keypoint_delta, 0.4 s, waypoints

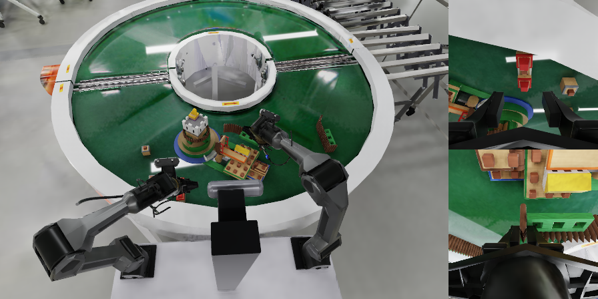R 170 799 594, 20 89 41, -87 -3 48, 9. L -156 797 385, -1 91 41, -100 3 -9, 51. Camera 920, 1 82 57, 100 -1 0

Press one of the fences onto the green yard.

R499523496503496506519499497 L500500500496500499505499500
